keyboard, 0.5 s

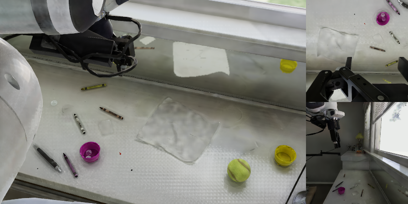R -102 494 543, 7 98 18, -97 2 26, 76. Camera 873, 0 74 67, 100 0 0

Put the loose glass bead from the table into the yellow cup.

> a66 f93 w71 k3 e2 j1 x16
